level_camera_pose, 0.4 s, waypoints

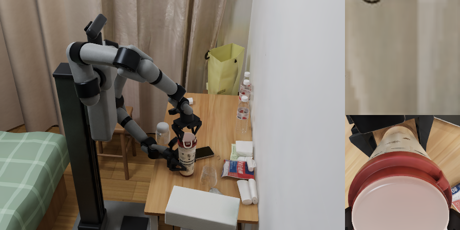R 65 1103 1445, 5 100 0, 80 -3 59, 72. L 76 1259 1437, 80 0 -61, -61 0 -80, 70. Camera 1319, 0 56 83, 100 0 0
R516776611505600500580497559072 L519815609580500439439500420070

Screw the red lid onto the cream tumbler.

R516778611503600499581498559031 L519815609580500439439500420030
